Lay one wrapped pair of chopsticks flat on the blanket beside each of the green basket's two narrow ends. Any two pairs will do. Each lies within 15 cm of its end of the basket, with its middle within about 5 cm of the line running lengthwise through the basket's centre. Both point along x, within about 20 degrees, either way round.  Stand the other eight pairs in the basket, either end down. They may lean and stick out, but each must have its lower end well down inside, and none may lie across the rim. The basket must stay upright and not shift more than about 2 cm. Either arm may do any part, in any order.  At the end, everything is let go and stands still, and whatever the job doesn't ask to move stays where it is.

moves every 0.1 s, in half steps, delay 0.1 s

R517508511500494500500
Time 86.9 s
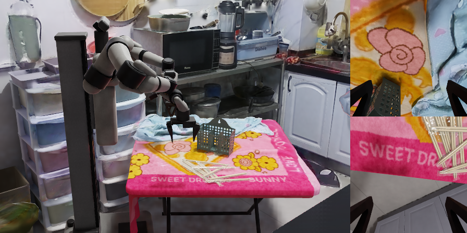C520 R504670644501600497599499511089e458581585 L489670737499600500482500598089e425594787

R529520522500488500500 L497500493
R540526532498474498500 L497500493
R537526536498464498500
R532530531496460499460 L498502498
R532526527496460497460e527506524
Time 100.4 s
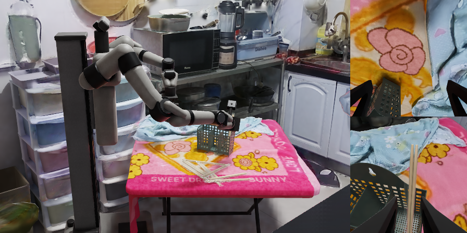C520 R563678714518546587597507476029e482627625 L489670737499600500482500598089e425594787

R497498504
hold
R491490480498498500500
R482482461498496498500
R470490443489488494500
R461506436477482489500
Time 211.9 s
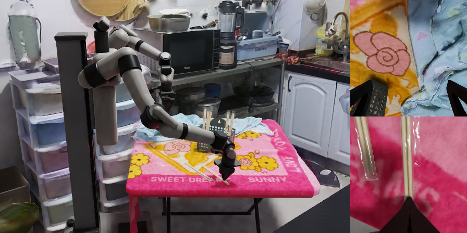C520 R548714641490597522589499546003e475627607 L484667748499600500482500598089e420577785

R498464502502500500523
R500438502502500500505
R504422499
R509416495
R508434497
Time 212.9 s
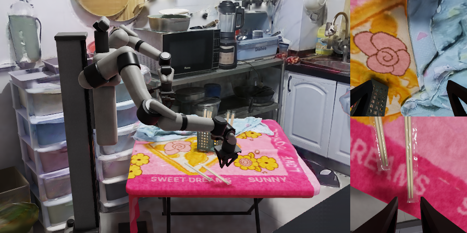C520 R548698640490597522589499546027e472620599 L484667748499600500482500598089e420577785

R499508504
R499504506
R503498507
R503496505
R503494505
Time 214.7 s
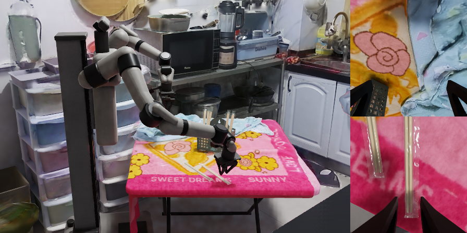C520 R548708642488597522587500549027e474624605 L484667748499600500482500598089e420577785

R502524500
R500520502
R500514502
R498514498
R498516498
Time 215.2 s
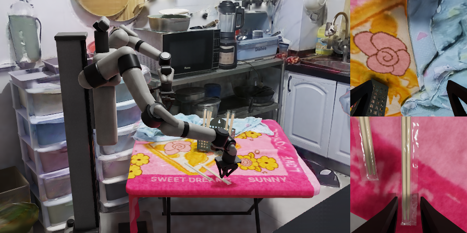C520 R549712643488597522587499550027e476626608 L484667748499600500482500598089e420577785

R498516500
R500514500
R498510500
R498506498
R500504498500500500473
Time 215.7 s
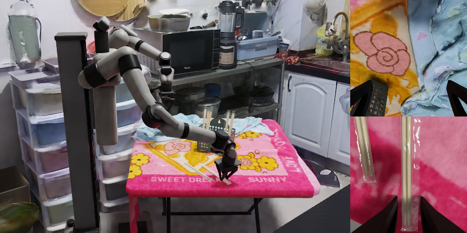C520 R548714642488597522587500550027e476627610 L484667748499600500482500598089e420577785

R500504498500500500473
R500502498500500500486
R498502498500500500492
R498502498500500500492
R500502500500500500492
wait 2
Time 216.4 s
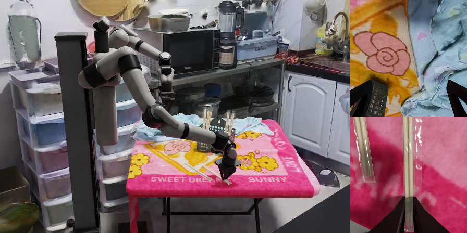C520 R549715642488597522587499550009e476627610 L484667748499600500482500598089e420577785

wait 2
R520482491
R541462482
R569444486499508496492
R595428502499514490492
R588440531502516488492
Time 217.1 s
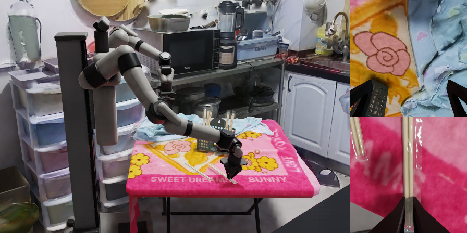C520 R557709638490597522589498545009e480624615 L484667748499600500482500598089e420577785

R571458551502518488492
R544478545503512492492
R532492543501516492492
R537494550499522490492
R539492564502524486492
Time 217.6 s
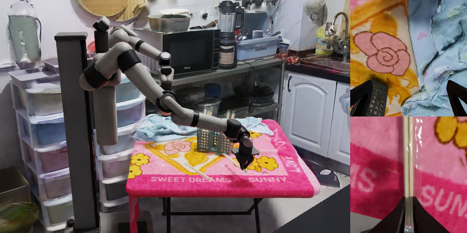C520 R570703647501597523595491531009e486620625 L484667748499600500482500598089e420577785

R534490572504522484492
R523496566504524486492
R514506557502524488492
R504510553502524488492
R504506557504524488492e484534512
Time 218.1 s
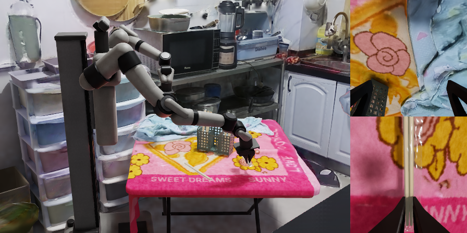C520 R578703661519596522597479510009e485624628 L484667748499600500482500598089e420577785

R505504549504524486492
R504506541502524488492
R500502526501514492492
R500500528501512492492
R502498525501518490492
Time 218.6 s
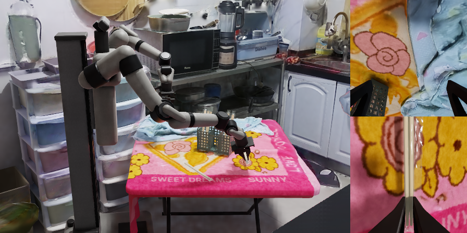C520 R578704670531593519595470493009e482631632 L484667748499600500482500598089e420577785

R499502522501514492492
R496502526501512492492
R502498516499516492492
R499498518501514492492
R499498518503506496492
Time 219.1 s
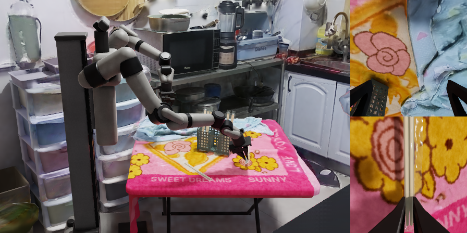C520 R579705674540590514591463480009e480634635 L484667748499600500482500598089e420577785

R500498512501510494492
R501496510499516492492
R498500514501518492492
R500500516503518490492
R501496510501510494492
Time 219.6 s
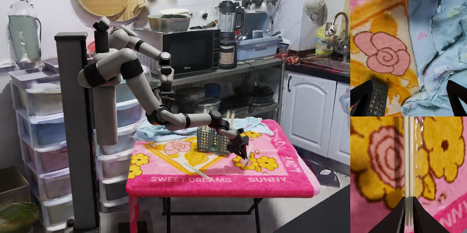C520 R578706677547588510585457469009e478637638 L484667748499600500482500598089e420577785

R499496506
R502494502
R502496500
R502494500
R502494500
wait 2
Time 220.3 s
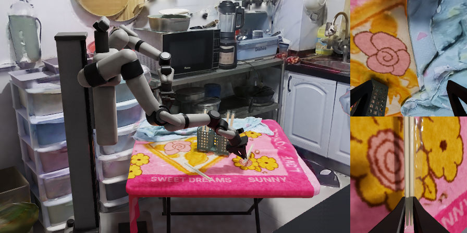C520 R578706677549587508583456467009e478638640 L484667748499600500482500598089e420577785

hold
R500510502502500498492
R499520504
R499522504
R496520501
R500514500
R502512500
R502512500
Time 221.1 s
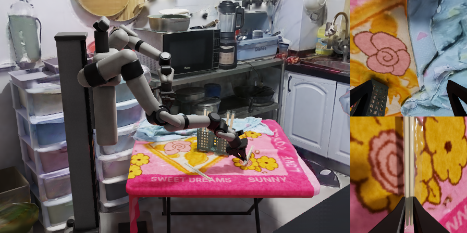C520 R578709678549587509583456466009e478638642 L484667748499600500482500598089e420577785

R502510500
R502512500
R502510500
R500508502502500500518
R502502502502500498518
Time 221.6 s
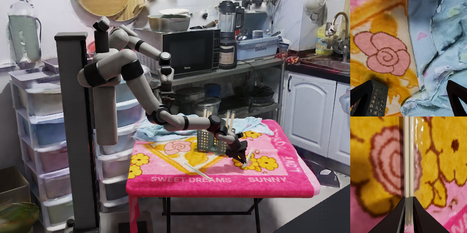C520 R578712678549587509583456466010e478638643 L484667748499600500482500598089e420577785

R502502500500500498516
hold
hold
hold
hold
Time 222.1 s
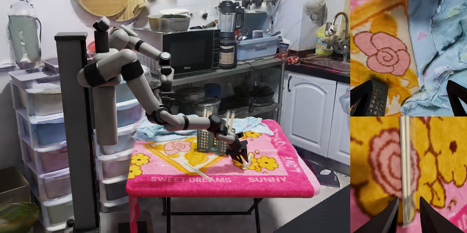C520 R578712678550586509583456466025e478638643 L484667748499600500482500598089e420577785

R489474494
R479446491
R456434471499490506500
R437440450498482512500
R430462439496478516500
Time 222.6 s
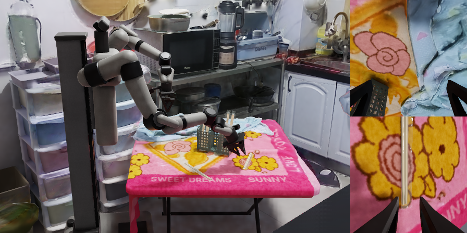C520 R573700678549586513585456470025e474640632 L484667748499600500482500598089e420577785

R432484439493476517500
R449494460496482514500
R450492466496478512505
R440490467498472516505
R456496471498480512500
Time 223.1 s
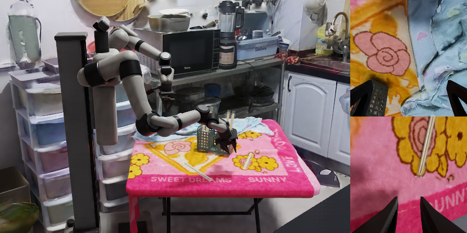C520 R560694668536591519593465489028e469636611 L484667748499600500482500598089e420577785

R457502463496480512500
R442502469498472516500
R439500459495468518500
R446504454495470518500
R447506462497470518500
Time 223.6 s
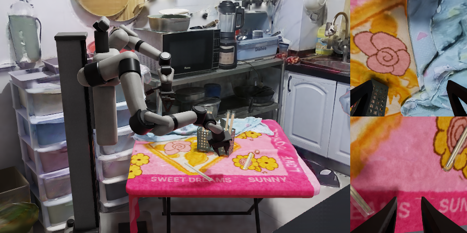C520 R547694660521595523596476513029e465628598 L484667748499600500482500598089e420577785

R448506466497468518500e493458467
R454508471497468518500e498462475
R458508470495468518500
R468506471495470518500
R471506476496472516500
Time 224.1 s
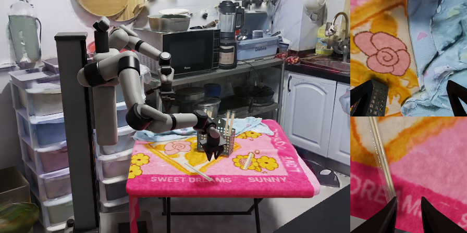C520 R536696653499597524591491540029e463621592 L484667748499600500482500598089e420577785

R482504485497482510500
R485502490499488508500
R485504490499488508500
R485506490499490508500
R493500495499494504500
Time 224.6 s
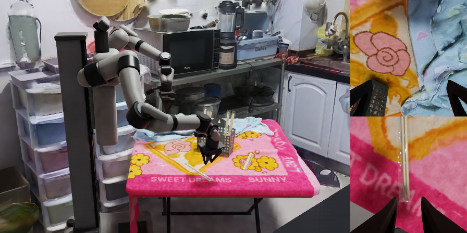C520 R531698650488597522585498553029e464620591 L484667748499600500482500598089e420577785

R498502498
R500504500
R498508500
R498510502
R498512500
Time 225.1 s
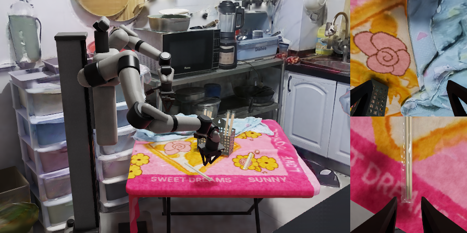C520 R531699649487597521584499555029e464620592 L484667748499600500482500598089e420577785

R500506500
hold
hold
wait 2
R498524500
R498544498
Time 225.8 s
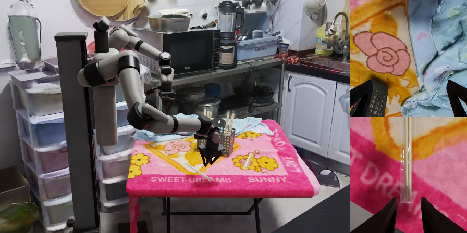C520 R531701649487597521584499555029e464621592 L484667748499600500482500598089e420577785

R496550501
R495532503
R499522504
R502522502
R502522500
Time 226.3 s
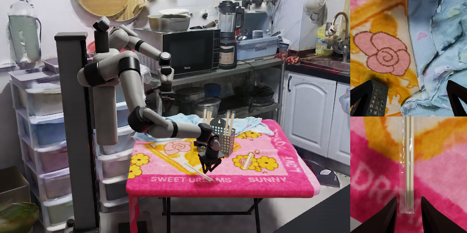C520 R531709648486597521584500555029e465625595 L484667748499600500482500598089e420577785

R500518502
R502514502
R504510503
R502510502
R502510500
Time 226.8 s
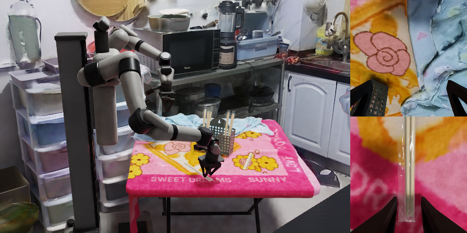C520 R531714648486597521583500555029e465628597 L484667748499600500482500598089e420577785

R502510500
R502508500
R502504500
R502502500500500498471
R502502500500500498471
